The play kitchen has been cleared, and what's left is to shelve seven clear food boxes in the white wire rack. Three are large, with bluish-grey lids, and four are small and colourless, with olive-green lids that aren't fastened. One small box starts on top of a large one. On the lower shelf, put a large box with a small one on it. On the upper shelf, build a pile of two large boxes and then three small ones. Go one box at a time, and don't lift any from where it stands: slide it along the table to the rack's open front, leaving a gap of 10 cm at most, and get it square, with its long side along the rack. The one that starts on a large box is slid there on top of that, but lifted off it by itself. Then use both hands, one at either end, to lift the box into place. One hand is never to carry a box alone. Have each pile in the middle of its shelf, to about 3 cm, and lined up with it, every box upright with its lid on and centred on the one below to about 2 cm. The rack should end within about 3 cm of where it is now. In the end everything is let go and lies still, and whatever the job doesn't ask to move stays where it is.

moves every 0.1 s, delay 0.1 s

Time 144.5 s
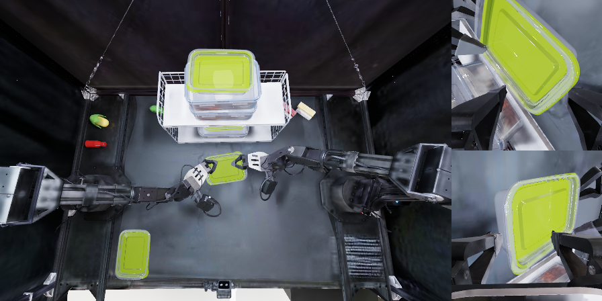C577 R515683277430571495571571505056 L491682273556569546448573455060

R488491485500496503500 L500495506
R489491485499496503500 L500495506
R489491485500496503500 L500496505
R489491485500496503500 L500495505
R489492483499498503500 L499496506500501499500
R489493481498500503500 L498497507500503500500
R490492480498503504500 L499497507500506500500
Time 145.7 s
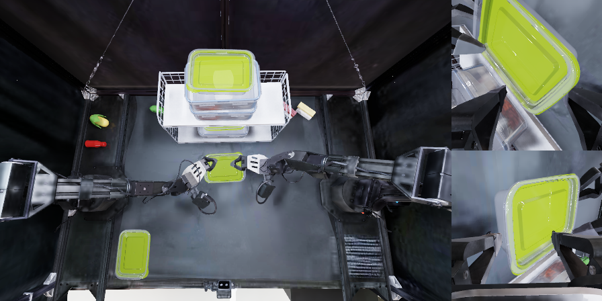C577 R514681275429570501570571497057 L490681275559569541443572460060

R488449489502498505500 L510456497499500496500
R489443493504498506500 L511451496499499496500
R489437495505498507500 L511445496498498495500
R489433494505498507500 L510442494498498495500
R489427494505498507500 L510435493498499495500
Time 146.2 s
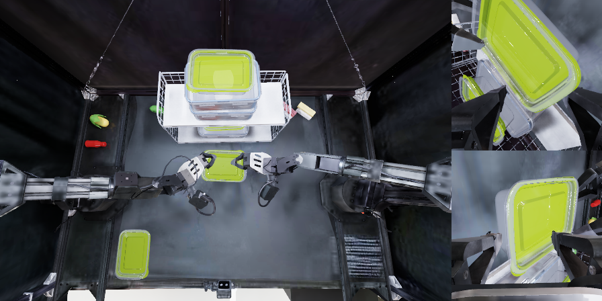C577 R514666275428569502569572492057 L490665276558569542443572461060

R490422493505498507500 L511431492498499495500
R491417493505498507500 L511426491497499495500
R491415493504499508500 L511425490498499495500
R491414493503500508500 L511424489498500495500
R492415492502501508500 L511424489498500496500
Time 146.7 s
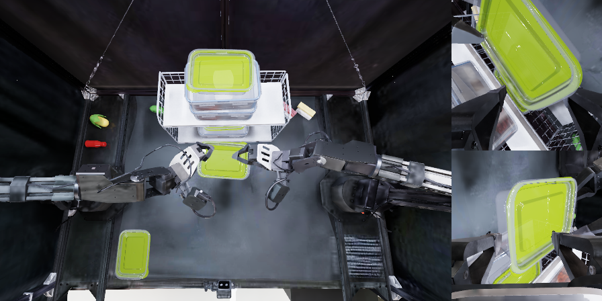C577 R514641275426567505567574492057 L490641277556570545444572458060

R492415492502501508500 L512426489498500497500
R492415491502500508500 L512428488499500497500
R492418491502500508500 L512430488499501497500
R492421491501501507500 L513433488499501497500
R491424498500500506500 L513437495498501498500
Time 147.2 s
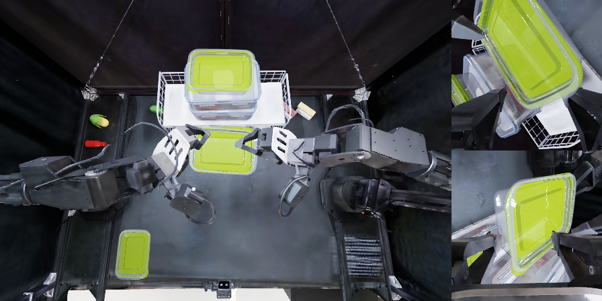C577 R514607276424564510563577490057 L490606278555569547447572456060

R491428503500499506500 L513441501498500499500
R491440515499498505500 L513453513
R490450524499497505500 L514464523
R488466534499497504500 L514480535
R488478539498496504500 L514491542498502498500
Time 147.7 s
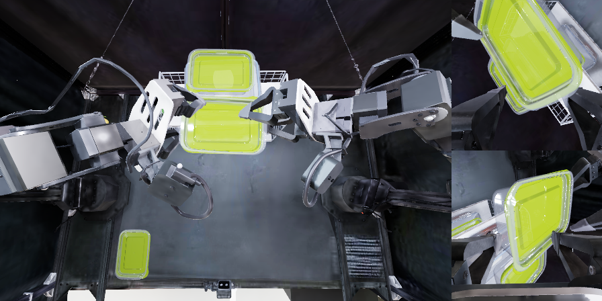C577 R515582284422562511561579491057 L490582285555569548448573455060

R487488544498496504500 L515501547497502498500
R486492544498496504500 L517505548497503498500
R485494541499496505500 L518508545498504498500
R484495536499496505500 L518508540498505497500
R484498525499495505500 L519513530497505497500
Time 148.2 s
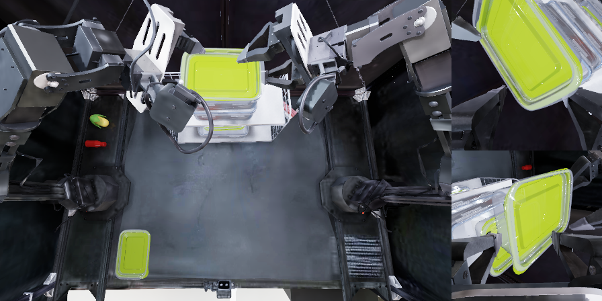C577 R514581309422562511561579491057 L489580310554569548448572454060

R483501516499495505500 L520518522497504498500
R484505504498495504500 L519519509497505498500
R484507495498495504500 L518519499498505497500
R485505488499495505500 L517519494498504498500
R487505485499496504500 L514518492498503498500
